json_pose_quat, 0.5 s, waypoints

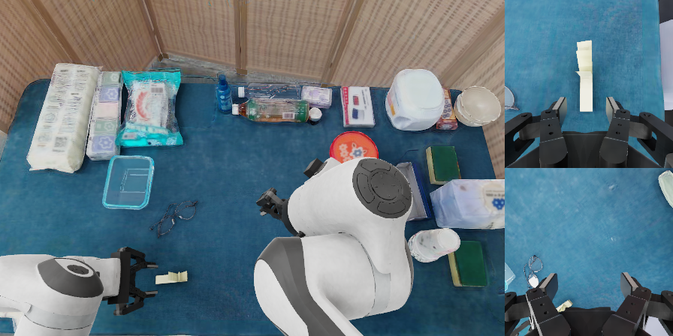R 374 -77 204, 7 23 -97, -56 -79 -23, 74. L 265 212 54, 6 -48 -87, -99 -11 0, 47. Camera 243 -12 844, 36 -1 -93, 3 -100 2
{"right": {"position": [0.374, -0.077, 0.204], "rotation": [0.122, -0.947, 0.297, 0.001], "gripper": 0.074}, "left": {"position": [0.265, 0.212, 0.054], "rotation": [0.166, 0.722, -0.645, 0.188], "gripper": 0.047}}

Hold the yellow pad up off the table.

{"right": {"position": [0.378, -0.073, 0.199], "rotation": [0.127, -0.949, 0.289, 0.001]}, "left": {"position": [0.266, 0.210, 0.047], "rotation": [0.167, 0.719, -0.648, 0.186]}}
